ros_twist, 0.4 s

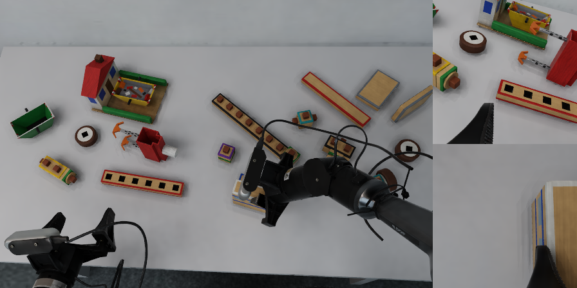R 240 -46 79, 14 45 -88, 95 -30 0, 31. L 173 286 144, 92 -8 -39, 1 -97 23, 100. Camera 1 -6 849, 41 6 -91, 1 -100 -6

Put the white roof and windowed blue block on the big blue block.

right_twist: {linear: {x: 0.000, y: -0.003, z: -0.001}, angular: {x: 0.00, y: 0.00, z: 0.00}}
right_gripper: {position: 0.000}
left_twist: {linear: {x: 0.000, y: 0.000, z: 0.000}, angular: {x: 0.00, y: 0.00, z: 0.00}}
left_gripper: {position: 0.100}
